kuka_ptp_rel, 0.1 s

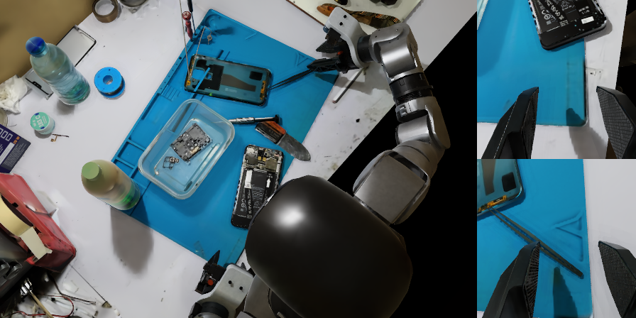R joints -2 -45 -33 16 10 42 66, 236 -344 35, 64 34 -69, 23 -94 -25, 45. L joints 40 54 -13 -50 10 10 -32, 96 67 40, 33 -69 -65, -94 -24 -23, 45. Camera 80 65 895, 15 -17 -97, -74 -67 0

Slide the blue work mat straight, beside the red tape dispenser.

R: PTP_REL {A1 0.02, A2 0.03, A3 0.02, A4 -0.05, A5 0.01, A6 0.06, A7 -0.04}
R: GRIP(45.3)
L: PTP_REL {A1 0.07, A2 -0.03, A3 -0.04, A4 0.02, A5 0.07, A6 -0.06, A7 0.07}
L: GRIP(44.8)
